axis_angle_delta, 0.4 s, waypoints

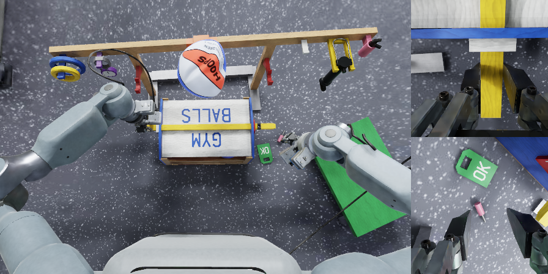R 372 -304 182, 19 14 -97, 71 66 24, 40. L 447 209 169, 0 -16 -99, -100 -2 0, 22. Camera 155 -8 1213, 24 1 -97, 0 -100 -1

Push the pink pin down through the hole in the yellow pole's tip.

right position: 2.3 -0.7 -8.7; rotation: -0.83 -0.39 0.39 27.9; gripper: 4.0
left rotation: 0.52 -0.50 -0.69 0.1; gripper: 0.8
